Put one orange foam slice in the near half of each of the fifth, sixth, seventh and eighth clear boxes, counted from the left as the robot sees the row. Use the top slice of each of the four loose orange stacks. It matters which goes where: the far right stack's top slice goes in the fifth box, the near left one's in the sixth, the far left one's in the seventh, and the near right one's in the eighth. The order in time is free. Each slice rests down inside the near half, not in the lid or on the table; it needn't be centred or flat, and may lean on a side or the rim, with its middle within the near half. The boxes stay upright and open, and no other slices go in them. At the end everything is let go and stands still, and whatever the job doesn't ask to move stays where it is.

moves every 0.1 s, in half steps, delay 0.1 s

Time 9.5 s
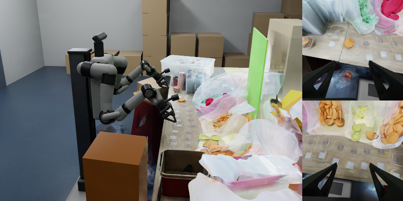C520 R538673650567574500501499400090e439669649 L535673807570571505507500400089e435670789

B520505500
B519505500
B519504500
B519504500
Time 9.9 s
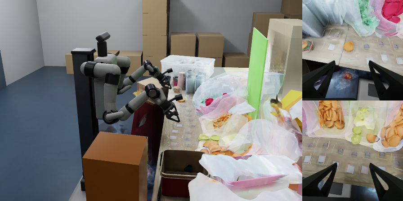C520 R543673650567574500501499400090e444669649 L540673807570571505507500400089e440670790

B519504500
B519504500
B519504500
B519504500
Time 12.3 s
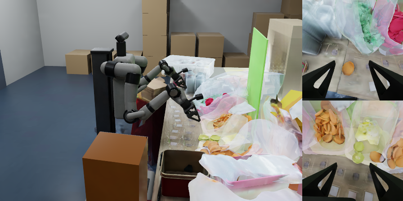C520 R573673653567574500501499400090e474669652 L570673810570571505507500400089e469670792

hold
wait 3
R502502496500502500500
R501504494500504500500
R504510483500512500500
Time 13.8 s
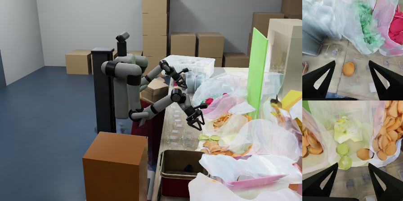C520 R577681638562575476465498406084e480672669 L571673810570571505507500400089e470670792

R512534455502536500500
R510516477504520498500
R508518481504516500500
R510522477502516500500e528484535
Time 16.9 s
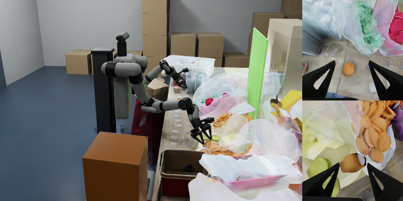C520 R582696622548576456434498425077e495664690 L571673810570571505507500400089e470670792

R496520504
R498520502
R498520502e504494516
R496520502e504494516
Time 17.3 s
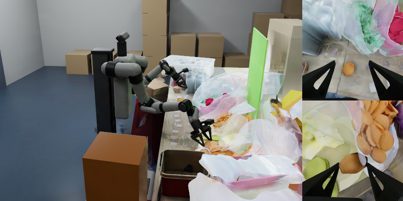C520 R582699622548576456434498425077e495665690 L571673810570571505507500400089e470670792

R498516504
R498512502502500500495
R496508500502500500495
R498504500502500500495
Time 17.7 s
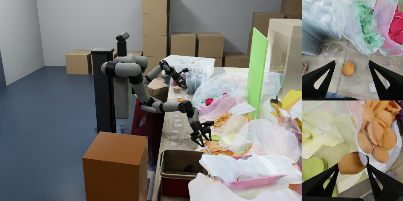C520 R582701622548576456434499425075e495664692 L571673810570571505507500400089e470670792

R498504500500500500495
R500502500500500500495
R500502500500500500495
R500500500500500500495
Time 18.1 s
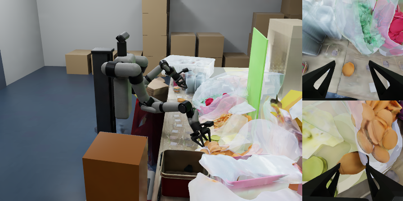C520 R582702622548576456434499425066e495664692 L571673810570571505507500400089e470670792

R500500500500500500495
R500500500500500500495
R498500500500500500495
R500500500500500500495
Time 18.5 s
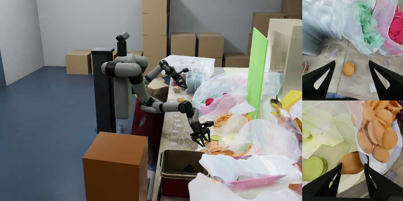C520 R582702622548576456434499425057e495664692 L571673810570571505507500400089e470670792

R500502502500500502495
R500502502500500502495
R498502500500500502495
R498502500500500500495
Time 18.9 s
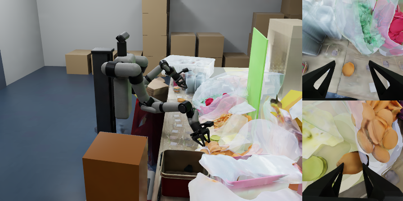C520 R582702622548576456434499425050e495664692 L571673810570571505507500400089e470670792

R496502500500500500495
R498502500500500502495
R500500500500500502509
hold
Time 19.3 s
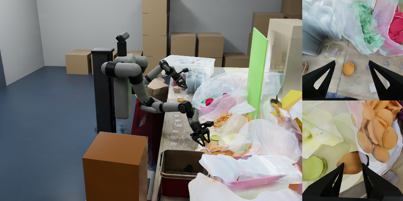C520 R582702622548576456434499425049e495664692 L571673810570571505507500400089e470670792

hold
hold
R496502500
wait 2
R494486505
R489472509
R470450525
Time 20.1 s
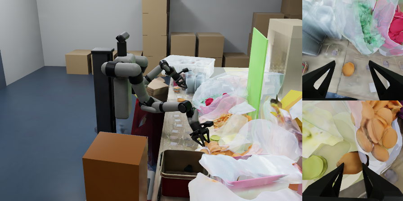C520 R581701622548577457433499425049e494664692 L571673810570571505507500400089e470670792

R452446541500498498500
R438466544502488502500
R432488541505480508500
R437496530503480508500
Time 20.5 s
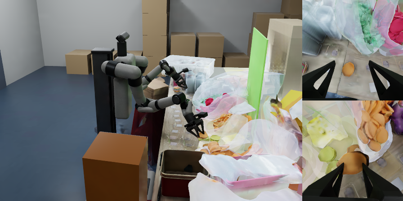C520 R572691631550577461438501422049e487669694 L571673810570571505507500400089e470670792

R441496532501474508500
R444502542500464504500
R460504524503474508500
R479502508501490508500
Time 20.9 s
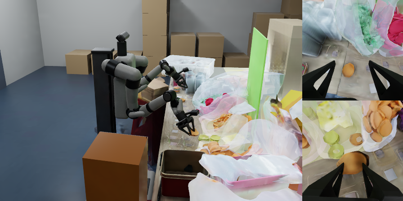C520 R562690637553579470451500413049e475675686 L571672810571570505507500400089e470669792

R478486520503482506500 L494500503
R455488535505468508500 L498500504
R432496541503462514500 L494504503
R427494531500464516500 L492498503
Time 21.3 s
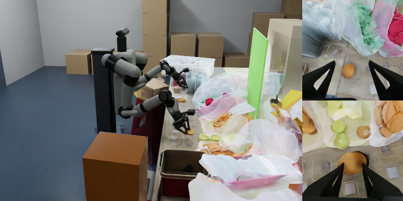C520 R555692643553583483467502406049e462671678 L572673810571570505507500400089e466663791

R450488519497474510500e438464426 L496498500e489476493
R448494521497474510500e442468445 L496502502e489480493
R450502525499478510500 L494502501
R462502522499482506500
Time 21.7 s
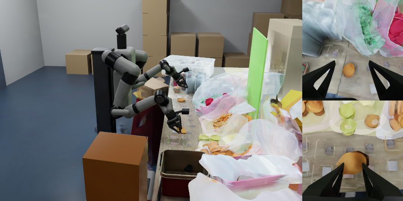C520 R545692648549587493484501401049e450666664 L572672810571571506508501400089e465660791

R469504513496488504500 L496504498
R479502506496492502500 L496506498
R483500508 L496504498
R485502510500496500500
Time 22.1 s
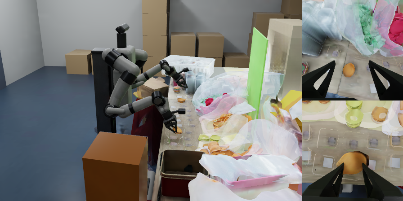C520 R540693651548588496491500400049e443662658 L571672810571571506508501400089e464658790

R483504512
R487504509
R487502509498498500500 L498502498
R485504512 L498502498
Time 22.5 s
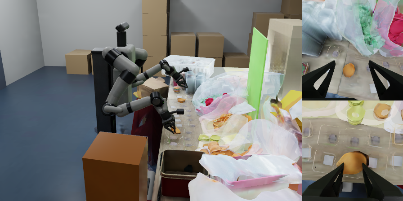C520 R537695652547588497493500400049e440659656 L572672810571571506508501400089e463656790

R487502509498496502500 L496502498
R494498505
R498498504 L498504500
R498498504 L498504500
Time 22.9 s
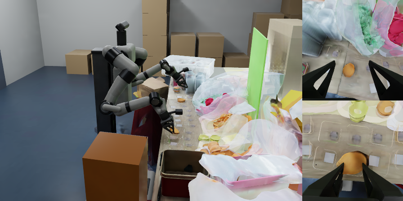C520 R536695653547588497494500400049e438657655 L571672810571571506507501400089e463655790

R500498504
R500498504
R498498504
hold
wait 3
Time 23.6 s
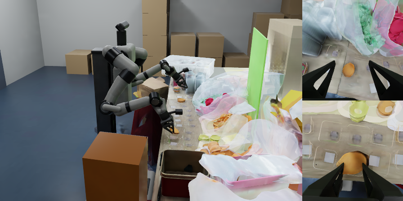C520 R536695653547588497494500400049e438657655 L571673810570571506507501400089e462655790

hold
hold
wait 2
R500510502
R498522502
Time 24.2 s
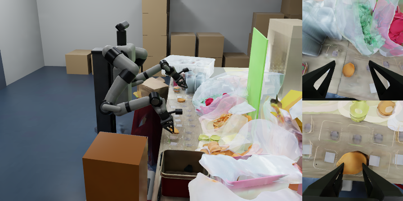C520 R536695654547588497495500400049e437657655 L571673810570571506507501400089e462655790

R496528500
R496528498e492502517
R498514500502500500514e496504520
R498504504
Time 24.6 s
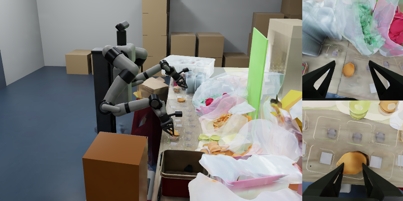C520 R536700653547588495495497400051e436656655 L571673810570571506507501400089e462655790

R498500504
R502498504502500500495
R502498502502500500495
R500498502502500500495
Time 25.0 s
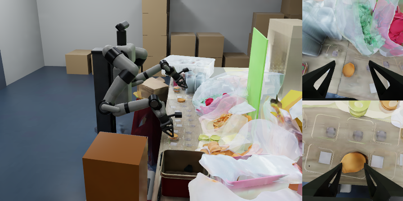C520 R535701653547588496495498400060e436657656 L571673810570571506507501400089e462655790

hold
R500498504
R502496504
R502480504
R502466504
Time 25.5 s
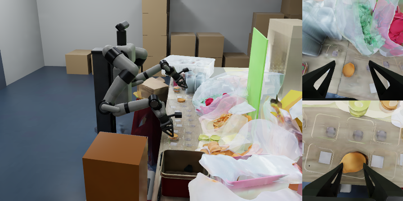C520 R535700653547588496495498400055e436657656 L571673810570571506507501400089e462655790

R525446508502500498500
R549436503499500494500
R572452515501500490506
R577478525501500490506e558500520
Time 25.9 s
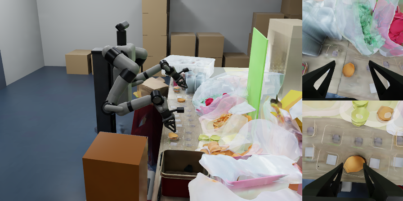C520 R540692655548587497496499400056e442658657 L571673810570571506507501400089e462655790

R576498521501500492500e556496519
R549492511503500494500 L498496500
R554488513501500492505 L500494500
R564494518501500492505 L500496500
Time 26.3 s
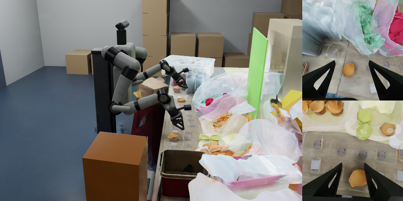C520 R552691659553585497496499400061e451658659 L571673810570571505507500400089e462654790

R579496524501498490500
R553488509499500492500e539502528 L500496500
R551490511499500494506e538502536 L500496500
R561494524505500493506 L500496500
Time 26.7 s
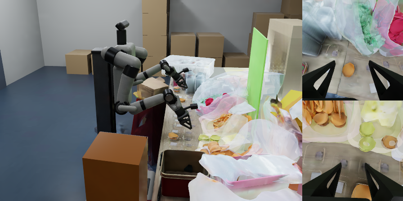C520 R563691661557582495496497400066e459658661 L571673810570571505507500400089e462654790

R575498531505498491500
R554488515501498492500
R554490517501498494506e537494526
R564494522501498492506e546492534
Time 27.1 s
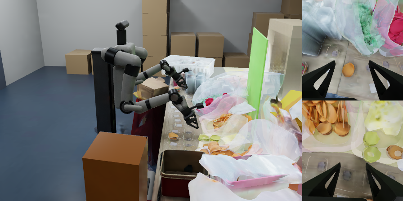C520 R573691664560580497497498400070e466657664 L571673810570571505507500400089e462654789

R578496532505498489500
R553488523505498491500
R552490517501498494505
R564494522501498494505
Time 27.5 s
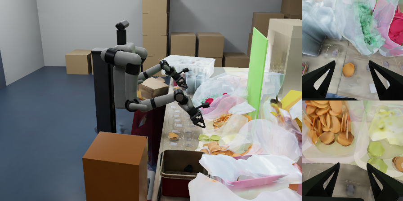C520 R585692668564577497497498400076e475656670 L571673810570571505507500400089e462654789

R579494528503498492500e558478534
R554486521503498492500e537486530
R546494519503498494505
R545504512502498496505
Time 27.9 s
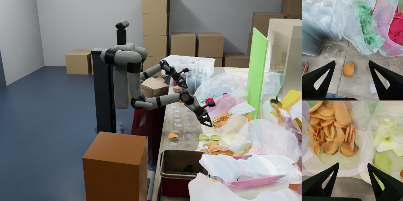C520 R596692672568573498498498400080e483653674 L571673810570571505507500400089e462654789

R548508513504500496500
R543498510503500494500
R535498507
R524504504
